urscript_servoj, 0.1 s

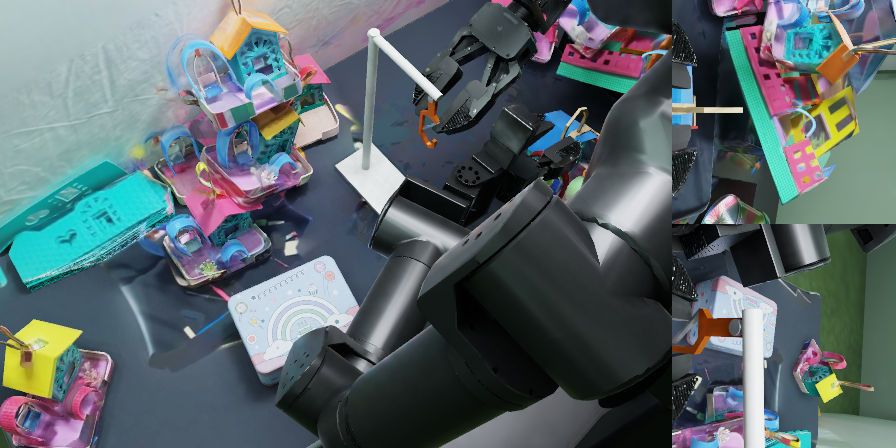R joints 64 -129 -19 -122 -64 -22 9, 309 -38 270, 6 86 -50, 99 -9 -4, 24. L joints -23 29 -76 -104 20 8 -20, 198 -207 169, -3 -95 -30, -100 3 3, 26. Camera -22 469 1084, 33 -33 -89, -70 -71 0
servoj([1.1192, -2.2484, -0.3401, -2.1359, -1.1157, -0.3874, 0.1573]) # right
rq_move(182) # right
servoj([-0.3962, 0.5063, -1.3325, -1.8106, 0.3474, 0.1358, -0.3490]) # left
rq_move(173) # left

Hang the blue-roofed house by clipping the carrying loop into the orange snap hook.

rq_move(203) # right
servoj([-0.3966, 0.4854, -1.3378, -1.7910, 0.3403, 0.1397, -0.3467]) # left
rq_move(175) # left
